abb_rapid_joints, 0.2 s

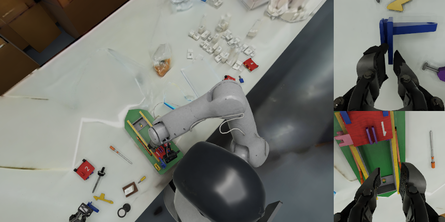R joints 57 -86 -49 -109 -56 -34 -13, 330 10 182, 1 24 -97, 25 94 23, 28. L joints -51 -38 109 -79 52 -16 36, 380 537 83, 32 -26 -91, -95 -10 -30, 7. Camera 209 44 1186, 20 -22 -95, -74 -68 0
T_ROB_R: MoveAbsJ [57.2,-86.0,-49.3,-109.0,-55.9,-33.7,-12.9], vmax, fine, tool0;
T_ROB_R: g_MoveTo 28.2;
T_ROB_L: MoveAbsJ [-50.6,-37.5,108.7,-79.2,52.2,-16.4,36.0], vmax, fine, tool0;
T_ROB_L: g_MoveTo 6.7;

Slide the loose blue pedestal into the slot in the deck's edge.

T_ROB_R: MoveAbsJ [58.0,-73.7,-50.7,-109.9,-54.8,-25.9,-15.3], vmax, fine, tool0;
T_ROB_R: g_MoveTo 27.6;
T_ROB_L: MoveAbsJ [-54.8,-36.2,108.1,-82.5,45.2,-22.9,40.3], vmax, fine, tool0;
T_ROB_L: g_MoveTo 0.0;
